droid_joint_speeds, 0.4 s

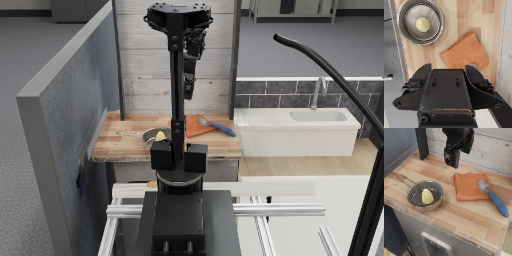R joints -8 -1 21 12 67 -101, 285 -16 140, 7 14 -99, 100 -5 6, 50. Camera -604 -19 519, 88 -1 -48, -1 -100 0

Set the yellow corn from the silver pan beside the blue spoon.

[0.68, 0.02, 0.54, -0.29, -0.47, 0.76, 0.20]
